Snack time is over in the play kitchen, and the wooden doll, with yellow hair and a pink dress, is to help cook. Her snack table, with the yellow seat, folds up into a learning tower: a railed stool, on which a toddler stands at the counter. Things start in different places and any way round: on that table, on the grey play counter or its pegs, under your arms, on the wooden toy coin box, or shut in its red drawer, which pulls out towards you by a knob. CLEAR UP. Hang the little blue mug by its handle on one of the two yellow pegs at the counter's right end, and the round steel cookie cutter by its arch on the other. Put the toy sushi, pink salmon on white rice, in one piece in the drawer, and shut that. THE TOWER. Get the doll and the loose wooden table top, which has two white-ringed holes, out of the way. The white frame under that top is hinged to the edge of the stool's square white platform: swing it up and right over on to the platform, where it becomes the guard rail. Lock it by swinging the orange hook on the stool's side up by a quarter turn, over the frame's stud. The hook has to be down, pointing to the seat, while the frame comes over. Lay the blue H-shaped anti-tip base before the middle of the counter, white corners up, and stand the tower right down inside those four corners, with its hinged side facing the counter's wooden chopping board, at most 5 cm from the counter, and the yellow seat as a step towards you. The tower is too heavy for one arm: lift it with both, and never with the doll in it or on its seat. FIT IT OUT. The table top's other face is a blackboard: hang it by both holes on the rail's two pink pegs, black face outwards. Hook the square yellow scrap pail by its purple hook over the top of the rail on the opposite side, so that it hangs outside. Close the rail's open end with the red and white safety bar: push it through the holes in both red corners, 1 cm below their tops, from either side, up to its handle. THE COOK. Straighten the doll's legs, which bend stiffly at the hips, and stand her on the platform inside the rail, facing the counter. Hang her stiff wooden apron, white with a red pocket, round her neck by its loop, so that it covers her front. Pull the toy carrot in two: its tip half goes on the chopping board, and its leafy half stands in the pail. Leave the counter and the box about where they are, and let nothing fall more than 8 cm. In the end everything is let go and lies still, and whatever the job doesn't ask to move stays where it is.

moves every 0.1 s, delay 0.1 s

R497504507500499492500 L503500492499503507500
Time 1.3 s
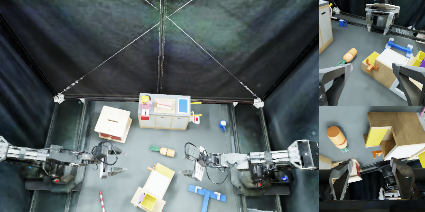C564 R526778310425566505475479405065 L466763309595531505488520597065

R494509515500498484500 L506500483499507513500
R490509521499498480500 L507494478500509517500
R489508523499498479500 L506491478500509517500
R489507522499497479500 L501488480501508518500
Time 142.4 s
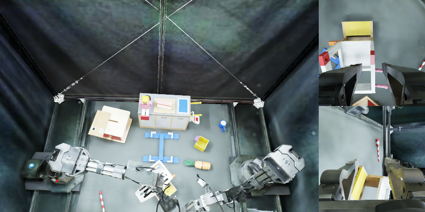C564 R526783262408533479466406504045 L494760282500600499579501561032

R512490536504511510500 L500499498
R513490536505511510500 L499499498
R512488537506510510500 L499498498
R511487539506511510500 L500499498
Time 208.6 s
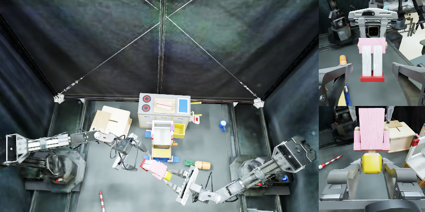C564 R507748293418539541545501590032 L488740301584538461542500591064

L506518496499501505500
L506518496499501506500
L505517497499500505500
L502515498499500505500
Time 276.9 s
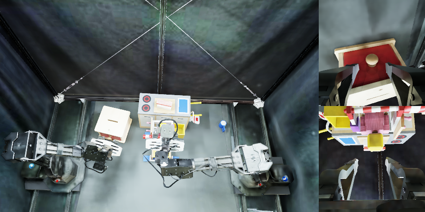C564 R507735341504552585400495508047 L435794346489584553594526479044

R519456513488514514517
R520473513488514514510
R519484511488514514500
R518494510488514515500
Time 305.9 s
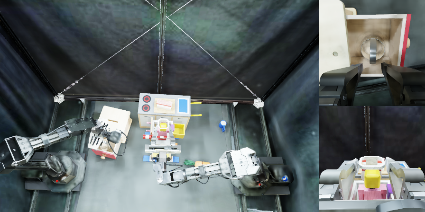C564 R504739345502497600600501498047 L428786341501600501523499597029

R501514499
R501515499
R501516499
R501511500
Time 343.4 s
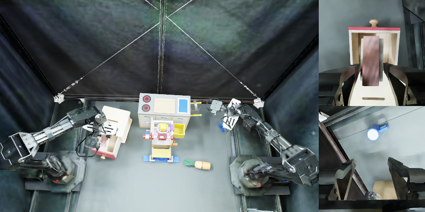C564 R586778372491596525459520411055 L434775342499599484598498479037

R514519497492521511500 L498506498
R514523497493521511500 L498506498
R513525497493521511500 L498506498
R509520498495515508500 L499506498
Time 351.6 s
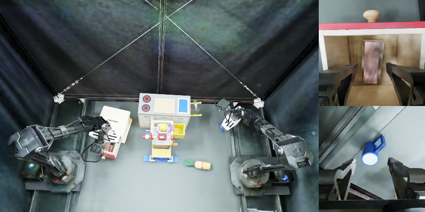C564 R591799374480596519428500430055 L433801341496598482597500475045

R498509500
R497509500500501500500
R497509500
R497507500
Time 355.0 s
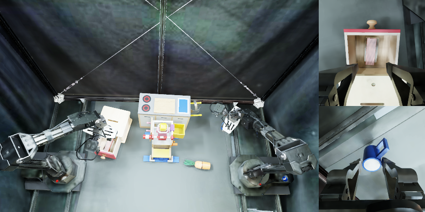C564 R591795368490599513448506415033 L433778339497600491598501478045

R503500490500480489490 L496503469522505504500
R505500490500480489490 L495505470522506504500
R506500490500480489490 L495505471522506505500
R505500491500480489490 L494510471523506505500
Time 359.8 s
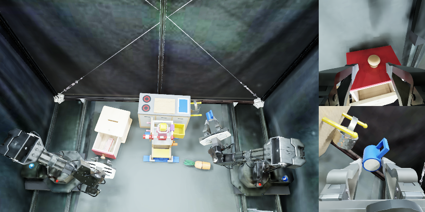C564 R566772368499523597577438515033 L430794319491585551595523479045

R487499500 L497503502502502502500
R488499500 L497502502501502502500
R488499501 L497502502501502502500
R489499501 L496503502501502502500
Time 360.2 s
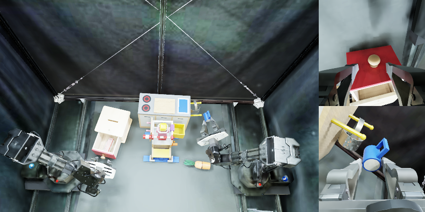C564 R562773368498523597576437516033 L430794319491585551595523479045

R491498501 L496503502501501502500
R495497500 L497503502501502502500
R497496500 L497503502501502503500
R497496500 L497503502501502502500
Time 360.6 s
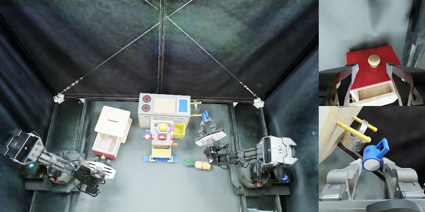C564 R561773368498523597576437516033 L430794319491585551595523479045

R498496500 L496503502501501502500
R497496500 L497503502501502502500
R497496500 L497503502501502502500
R497496500 L496503502501502503500
R498497500 L497502502
R498497500 L497502502501502502500
R498497500 L497503502502502502500
R497496500 L497503502
R498497500 L497503502
R498496500 L497503502
R497496500 L496503502501501503500
R498497500 L497503502
R497496500 L497502502
R498496501 L498503502
R497496500 L498503502
R497496500 L497503502
R497496500 L498502502
R497496500 L498503502
R498496501 L498502502
R498497500 L498503502
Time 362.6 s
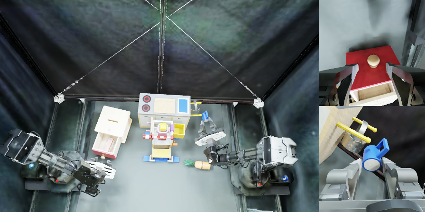C564 R560773368498523597576437516033 L430794319490585552595523479045

R498497500 L498502502
R498498500 L498503502
R498498500 L498503502
R498498500 L497503502
R498497500 L498502502
R498497500 L498503502
R499498501 L498502502
R498498500 L498502502
R498497500 L498503502
R498498500 L498502502
R499498500 L498502502
R492500501 L498503502
R485501501 L498503502
R481502501 L498502502
R480502501501500499490 L498503502
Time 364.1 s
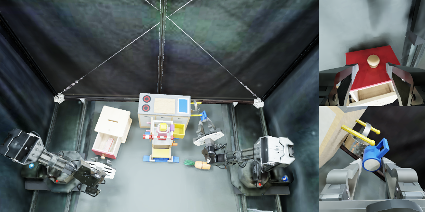C564 R557774368498522597576437516033 L429794319490585552595524479045

R486501500 L498503502
R488500501 L498503502
R488500501 L498502502
R489501501 L498502502
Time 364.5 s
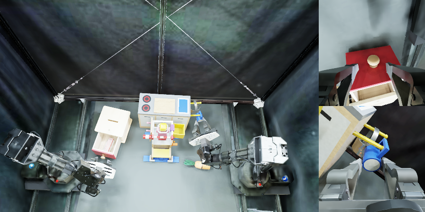C564 R553775368499522597576437516033 L429794319490585552595524479045

R491500500 L498502502
R493500500502500498490 L498502502
R492501500 L498502502
R492502501 L498502502
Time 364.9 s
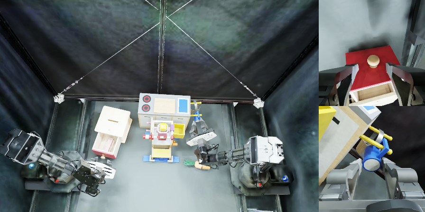C564 R550776368499522598575436515033 L429794319490585552595524479045

R491502500 L498502502
R494501500 L498502502
R496500500 L498502502
R498500500 L498502502
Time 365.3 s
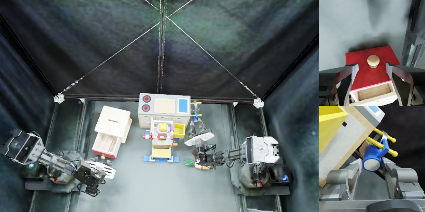C564 R548777368499521598575435514033 L429794319490585552595524479045

L498502502
L498502502
L498502502
L498502502
L498502502
L498502502
L498502502
L498502502
L498502501
L498502502
L498502502
R500500500500501500518 L498502502
R501499500500501500518 L498502502
R500500500499500500515 L498502502
R499498500 L498502502
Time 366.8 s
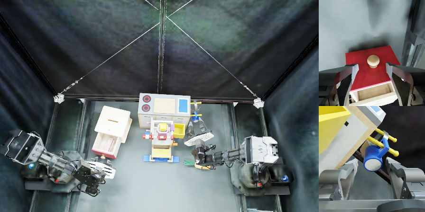C564 R548777368500521598575435514049 L429794319490585552595524479045

R499498500 L499502502
R500496501 L498502501
R500497501 L498501501
R500497501 L498507505
R500496501 L497511508
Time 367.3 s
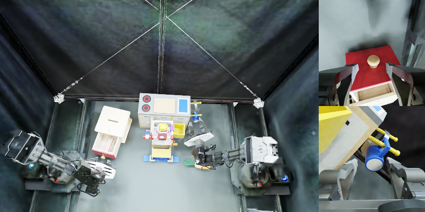C564 R547778368499522598575435515050 L430794319490585552595524479045

R500496501 L496513509
R500496501 L496509507
R500497501 L496508506
R500496500 L496508506
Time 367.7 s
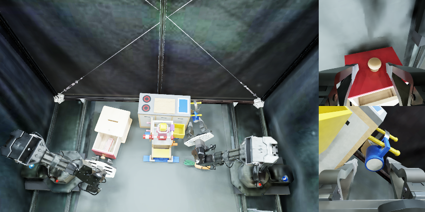C564 R547778368499522598575435515050 L430797321490585552595524478045

R500496501 L495509507
R500497501 L495509506
R500497501 L495509506
R500497501 L495508506
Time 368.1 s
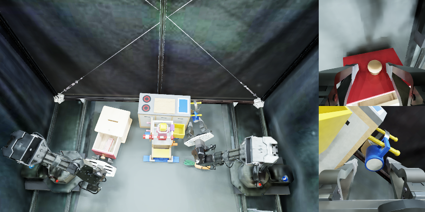C564 R547778368499522598575435515050 L429800323490585552594524478045

R500496501 L497505504
R500497501 L496503503
R500497501 L496502502501499501460
R500497501 L496502502501499501460
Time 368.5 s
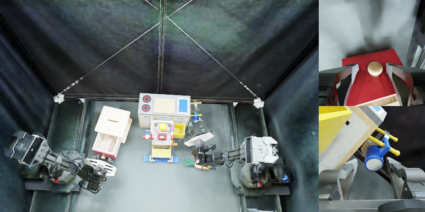C564 R547778368499522598575435515050 L429801323490585552595524478038

R500497501 L496502502501500501470
R500496501 L497502502501500501478
R500497500 L497502502501500501478
R500498501 L497502501500500501478
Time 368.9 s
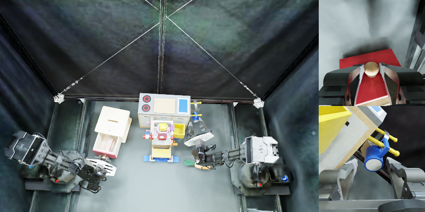C564 R547777368499522598575435515050 L429801323490585552595525479023

L497502501
L496502502
L497502502
L497502502
L497502501
L497502501
L497502501
L497502501
L497502501
L497502501
L497502501
L497501501
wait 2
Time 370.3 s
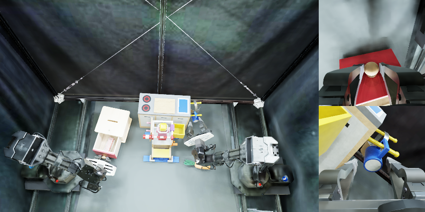C564 R547777368499521598575435515050 L429801324490584552595525479023

L498501500
L498501500
L498501500
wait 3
L498501500
hold
L501500511
L503500521
L506500529
L506500531
L507499531
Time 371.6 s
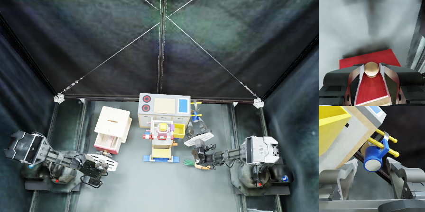C564 R547777368499521598575435515050 L430801331489585552594525479023

L507499531
L507499529
L506499525
L506499520
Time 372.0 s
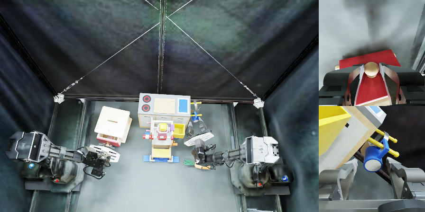C564 R547777368499521598575435515050 L432801341490585552594525478023

L504500513501500500490
L503500511
L504500510
L504500511
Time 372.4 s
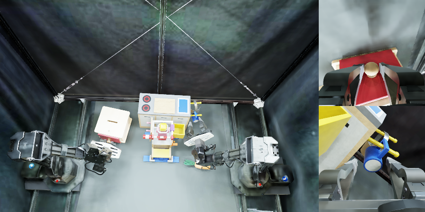C564 R547777368499521598575435515050 L433801345490584553594525478023

L504500511
L503501510
L503501510
L503501508
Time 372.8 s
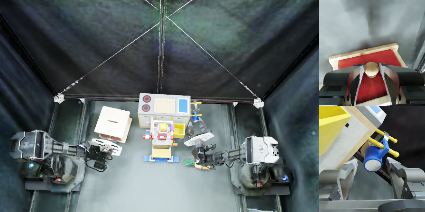C564 R547777368499521598575435515050 L434801349490584553594526478023

L503501505
L503501504
L503501504
L503500504
L503501504
L503501503
L502501504
L503500504
L503501503
L503500504
L502500504
L503500504
L503501504
L503501504500499499517
L502501504500499499517
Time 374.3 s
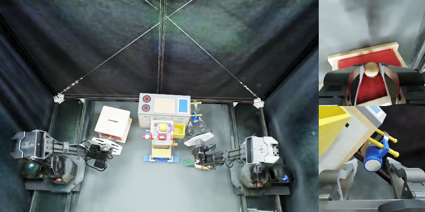C564 R547777368499521598575435515050 L434801349489584553594526478024

L503500503500499499513
L504497502
L504497502
L504496502
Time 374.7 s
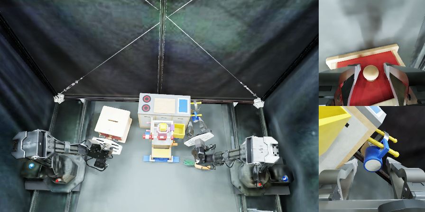C564 R547777368499521598575435515050 L433802349488585552594526479038

L505496502
R501497485 L506484494
R501494471 L508471485
R501489460500501503500 L514462481497500496500
R504487458500503505500 L520460481492498493500
R506490467500504505500 L518467486493497493500
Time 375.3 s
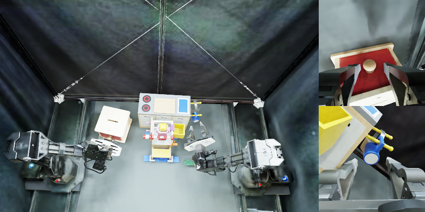C564 R548775361500521598576437514050 L433796346487585551594527480038

R509490468498506508500 L518470489491496491500
R512489466497509511500 L519471490489495490500
R510489467496509511500 L519472493489495490500
R512493465494510511507 L519470493488494490524
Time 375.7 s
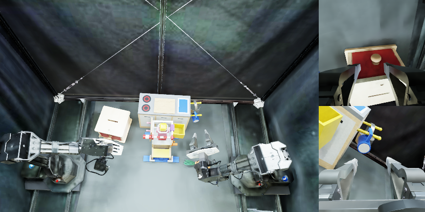C564 R552770348507524597583445507050 L438787340490592537597517482038

R516495463493512512507 L521466491485493489524
R511498471494509509500 L518472494489494491514
R509502476494510509500 L519470493488493490500
R509505479492513512500 L522466490486493489500
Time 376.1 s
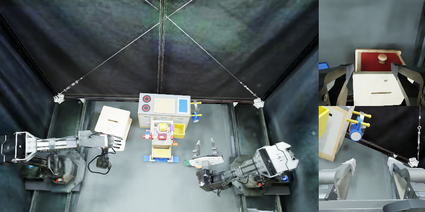C564 R557769338515531594589454501056 L441781337495597523599508487061

R508509481491514514500 L523461490483492487500
R506511484491515514500 L524459489483491487500
R503514488492515514500 L523459489482491487500
R501515491492516514500 L523459488482491487500
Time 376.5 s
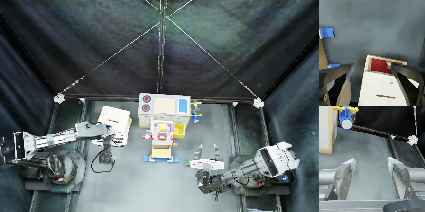C564 R560772332526544586594469487056 L448771332505600500600495498061

R500516494492517513500 L523459488482492487500
R499517494492517513500 L523460488482492488500
R497517493493518513500 L523460487482492488500
R495516492493518513500 L523459488482491488500
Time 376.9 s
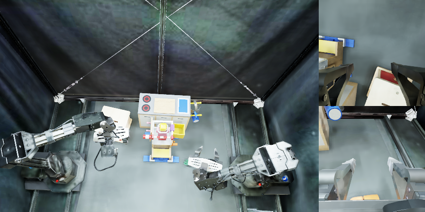C564 R561776330535557575594482470056 L455760327517596478598485512061

R494515492494518513500 L522459488482491487500
R494515492494518513500 L522460488482491488500
R492514491494518513500 L522459488482491488500
R491514491494519513500 L522459487482491488500
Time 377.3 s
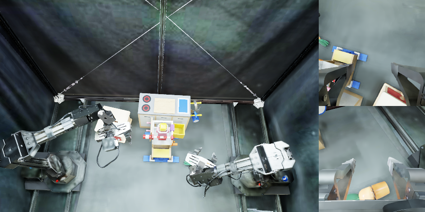C564 R560781328540567562587493451056 L461750322531586460594478527061

R490513491495519513500 L521458488482491488500
R489512491495520513500 L521458487481491488500
R488512491495520512500 L521458487481491487500
R486511491495520512500 L521458487481491488500
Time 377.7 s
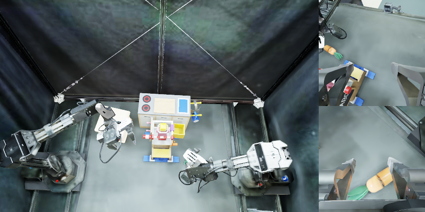C564 R557785325543577548574501433056 L468739317546570445587476542061

R486510492495520512500 L520457488482491488500
R485510491495520512500 L519457488482491487500
R483509492496520512500 L519457489482491487500
R482508492496520511500 L518457487482491488500
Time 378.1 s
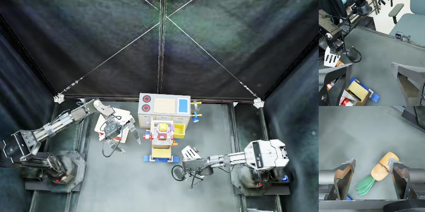C564 R554788323542583535558505419056 L474729314557553438580478555061

R481507492496521511500 L517457486481491488500
R481506493495521511500 L516457484481491488500
R480505494495521511500 L516457482481492487500
R478505494496521511500 L515457480481493487500
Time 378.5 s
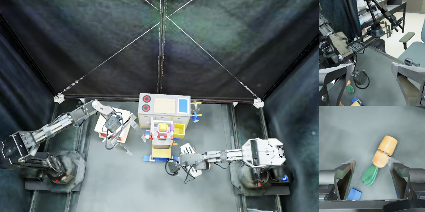C564 R549790321539590520534506406056 L482717311572528437569485571061

R477504495496522511500 L509468486488496491500
R476503495496522511500 L502479491495499495500
R476504497495522510500 L498485494499500497500
R477507498495522510500 L498487494500500497500
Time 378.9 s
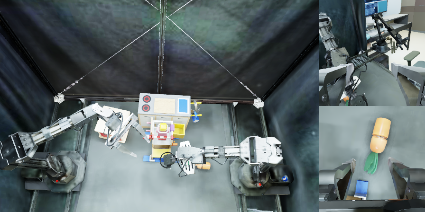C564 R543791319532595507508504400056 L485710308577515438564490577061

R484511498497515507500 L498487494500501497500
R491513498499508505500 L497488494500501497500
R495513497499504503500 L497488493500501497500
R499513497 L497489494
